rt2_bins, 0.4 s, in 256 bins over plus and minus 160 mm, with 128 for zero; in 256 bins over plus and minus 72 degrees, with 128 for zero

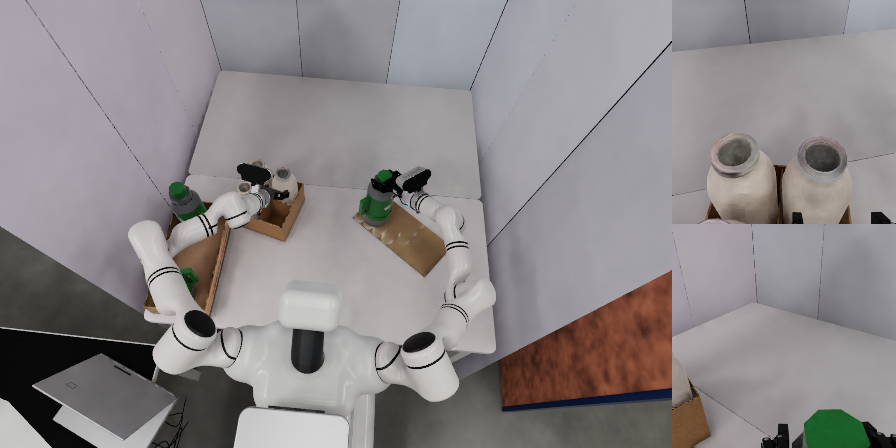R 614 -161 269, 69 55 -47, 61 -79 -1, 62. L 550 185 235, 67 -13 -73, -19 -98 -1, 63. Camera -128 -49 1354, 46 2 -89, 9 -100 2

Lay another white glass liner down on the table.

0 107 112 134 128 128 128 0 128 128 128 128 128 128 0
